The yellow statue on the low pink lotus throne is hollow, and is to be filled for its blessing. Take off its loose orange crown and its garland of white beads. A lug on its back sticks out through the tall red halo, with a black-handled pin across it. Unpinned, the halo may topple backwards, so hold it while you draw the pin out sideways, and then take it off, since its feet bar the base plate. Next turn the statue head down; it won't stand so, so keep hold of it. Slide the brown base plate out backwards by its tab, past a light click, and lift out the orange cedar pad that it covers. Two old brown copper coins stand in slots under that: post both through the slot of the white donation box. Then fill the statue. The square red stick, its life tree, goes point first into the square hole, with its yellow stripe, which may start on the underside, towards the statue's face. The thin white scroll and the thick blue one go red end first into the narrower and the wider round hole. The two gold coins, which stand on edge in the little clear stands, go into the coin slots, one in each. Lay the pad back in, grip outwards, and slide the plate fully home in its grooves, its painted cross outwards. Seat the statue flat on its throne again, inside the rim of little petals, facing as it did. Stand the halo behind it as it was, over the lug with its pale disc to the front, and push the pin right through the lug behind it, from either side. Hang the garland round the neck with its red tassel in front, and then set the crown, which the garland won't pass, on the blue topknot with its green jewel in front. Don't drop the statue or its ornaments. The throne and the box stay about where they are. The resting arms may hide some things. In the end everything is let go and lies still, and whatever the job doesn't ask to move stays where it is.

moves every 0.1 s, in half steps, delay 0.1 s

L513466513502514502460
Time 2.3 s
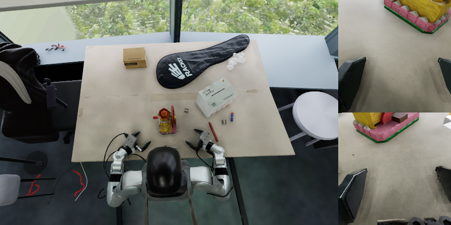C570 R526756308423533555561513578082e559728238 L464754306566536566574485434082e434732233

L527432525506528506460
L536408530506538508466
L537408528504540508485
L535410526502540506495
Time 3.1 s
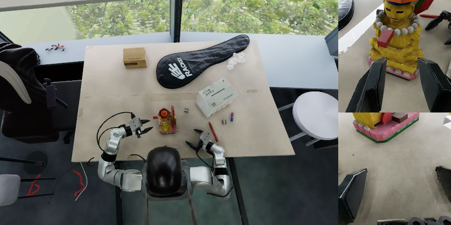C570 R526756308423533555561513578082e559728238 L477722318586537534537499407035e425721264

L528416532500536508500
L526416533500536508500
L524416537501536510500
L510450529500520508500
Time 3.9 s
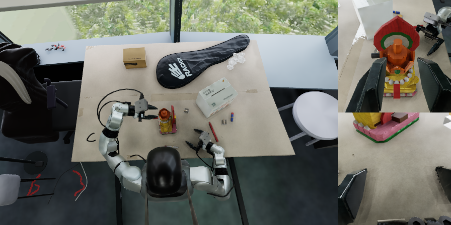C570 R526756308423533555561513578082e559728238 L484705324590543508509500400035e430705284

L496488508
L498488506
L498490504
L498494502
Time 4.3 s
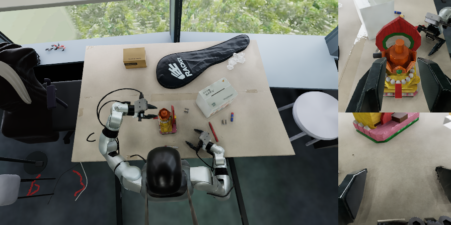C570 R526756308423533555561513578082e559728238 L484704325590542509509502400035e430704284

hold
hold
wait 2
L518510503500500498500
L538520504502500496500
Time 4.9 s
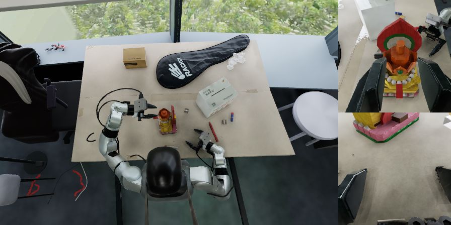C570 R526756308423533555561513578082e559728238 L484703325590542509510502400035e431705285

L548526505
L546526503
L534520502
L524518501
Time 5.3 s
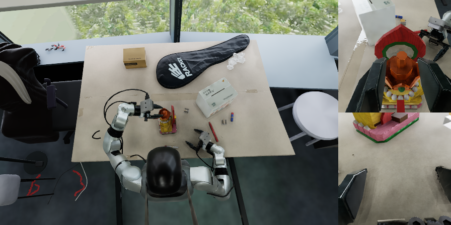C570 R526756308423533555561513578082e559728238 L492706326591540510509503400035e433708286

L512512501
L506510498
L502508498
L502506498
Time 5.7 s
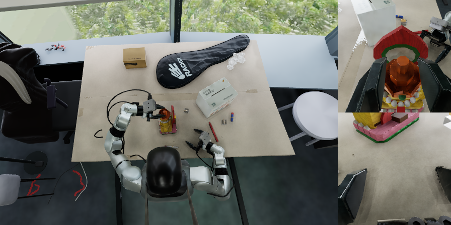C570 R526756308423533555561513578082e559728238 L493707326591540510510503401035e434708287

L502506498498502500466
L502506498498502500466
L502504498498500500480
L502504498498500500489
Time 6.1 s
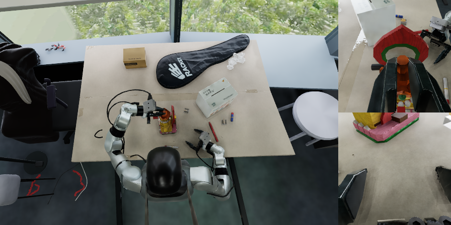C570 R526756308423533555561513578082e559728238 L493708326591540510510503401012e434709287

L502504498498500500489
L502504498498500500489
L502492498
L500482498
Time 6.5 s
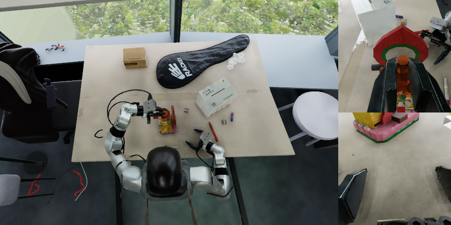C570 R526756308423533555561513578082e559728238 L494708326591541510510503401012e434708287

L500464498500500502490
L500448498
L498460498
L496480500
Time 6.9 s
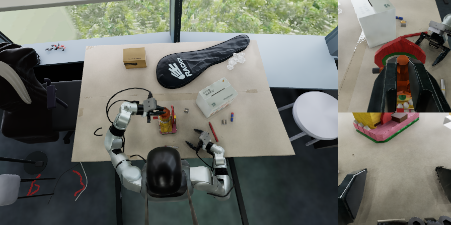C570 R526756308423533555561513578082e559728238 L494702326590542510510503401012e435705289

L496490502
L498490502
L498488502
L498488502
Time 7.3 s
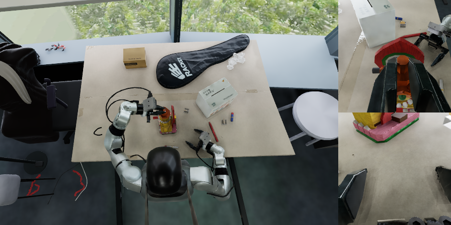C570 R526756308423533555561513578082e559728238 L494702326590542510510502401012e435704289

L498490500
L500494500
L500496500
hold
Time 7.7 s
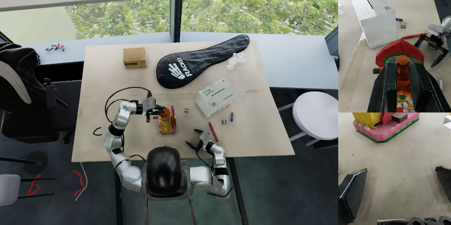C570 R526756308423533555561513578082e559728238 L493701326590541510510502401012e435704289

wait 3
L481492509498494502490
L463484520496486502490
L448480529494478500490
L446480531494476498490
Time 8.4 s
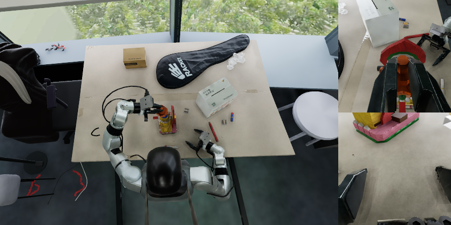C570 R526756308423533555561513578082e559728238 L489698329589542516516502401012e433702288

L438494537496470500490
L430508542496464500490
L442516537496468500490
L448536533496468500490
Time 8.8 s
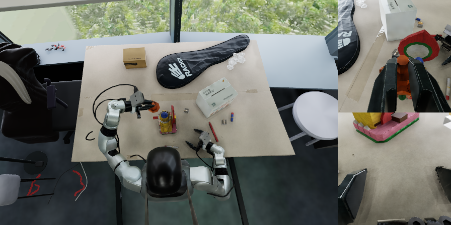C570 R526756308423533555561513578082e559728238 L478698334586541530533499406012e430702285

L452552533496468502490
L452558531498468504490
L462560528502470504490
L469568524504472502490
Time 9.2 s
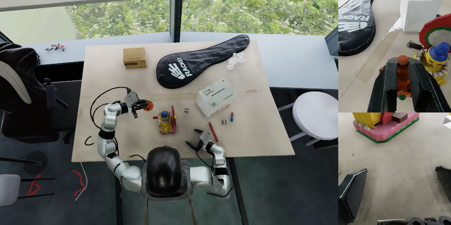C570 R526756308423533555561513578082e559728238 L471708339579543543549497413012e428707281

L473572525504474502490
L481546519504482502490
L483548519506482504490
L483562519506480504490
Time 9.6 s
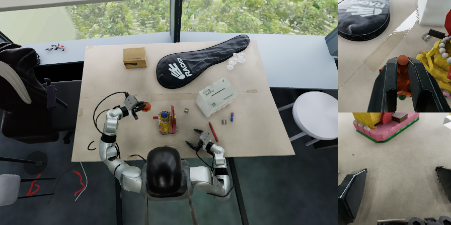C570 R526756308423533555561513578082e559728238 L468719342573543553560498420012e428715278

L481578521504478504490
L485554517504484504490
L485552525506484504490
L480562531506480504490
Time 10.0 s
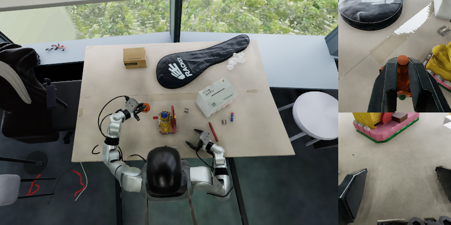C570 R526756308423533555561513578082e559728238 L465729345567542562568500427012e430721275

L478578535506476504490
L483556523504484506490
L491558512504492506490
L496566504
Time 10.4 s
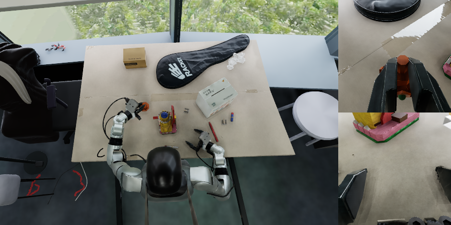C570 R526756308423533555561513578082e559728238 L463739350560541569575502434012e433726274

L498558500
L498540500
L502530498
L504524496
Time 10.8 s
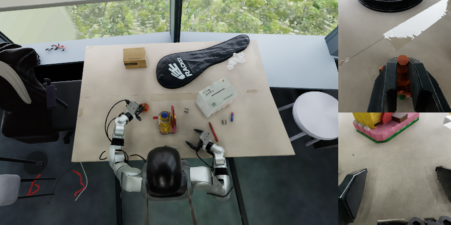C570 R526756308423533555561513578082e559728238 L462746351558540571576503435012e435728273

L504518494
L504512494
L504510494
L504510494498502502515
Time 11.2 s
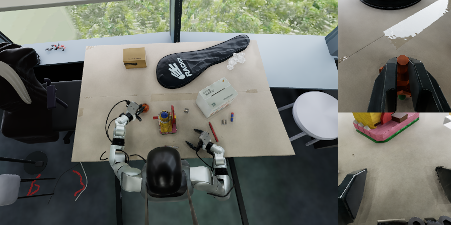C570 R526756308423533555561513578082e559728238 L462747351558540571576503435012e435728273

L504510494498502502515
L504508494498502502512
L502504496
hold
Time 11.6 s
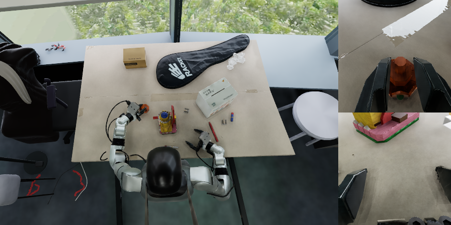C570 R526756308423533555561513578082e559728238 L462748350558541570576503435025e435728272

hold
hold
L491488489
L481474479
L475460473
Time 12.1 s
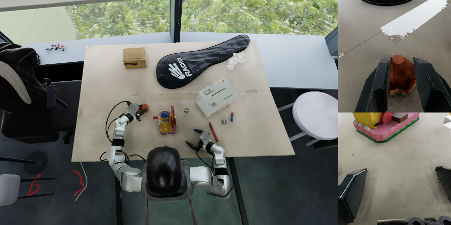C570 R526756308423533555561513578082e559728238 L461748348558543569575504434025e434728271

L477452473
L487466483
L492480494
L498490500
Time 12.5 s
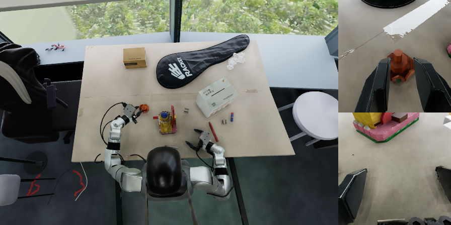C570 R526756308423533555561513578082e559728238 L458742345558542569575504434025e430727268

L498494500
L496494500
L496496500
hold
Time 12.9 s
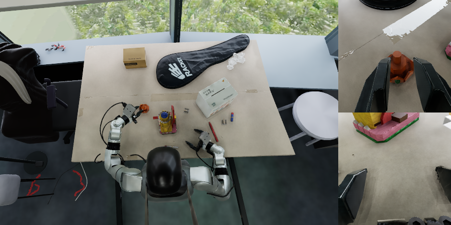C570 R526756308423533555561513578082e559728238 L458742344559542569575504434025e430727268

hold
hold
hold
L509488488500514500511
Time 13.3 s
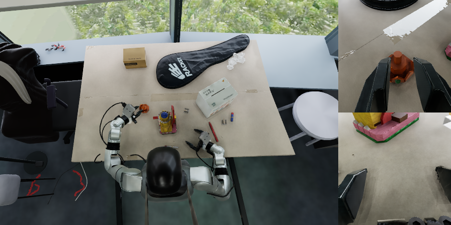C570 R526756308423533555561513578082e559728238 L458742344559542569575503434025e430726268

L517474475502530502511
L526464467502540502506
L530462464502542502500
L530464464500542502500
